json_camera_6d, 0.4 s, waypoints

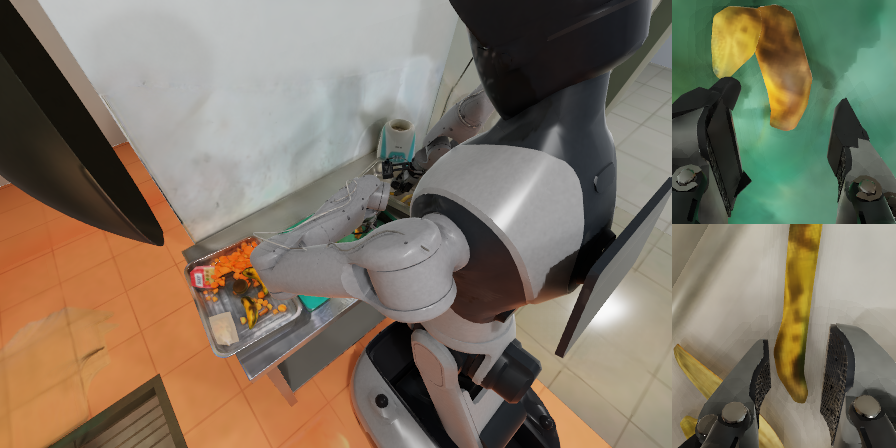R 235 -130 1177, -42 51 75, 3 -82 58, 27. L 81 14 1027, -4 38 92, 98 18 -4, 40. Camera 859, 0 -62 -78
{"right": {"position": [0.235, -0.130, 1.177], "rotation": [-0.906, -0.268, -0.327, 0.034, -0.817, 0.576], "gripper": 0.027}, "left": {"position": [0.081, 0.014, 1.027], "rotation": [0.182, -0.906, 0.381, 0.983, 0.183, -0.036], "gripper": 0.040}}

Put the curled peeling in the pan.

{"right": {"position": [0.235, -0.130, 1.177], "rotation": [-0.906, -0.267, -0.329, 0.032, -0.817, 0.576], "gripper": 0.027}, "left": {"position": [0.078, 0.032, 1.046], "rotation": [0.175, -0.904, 0.390, 0.984, 0.176, -0.032], "gripper": 0.040}}
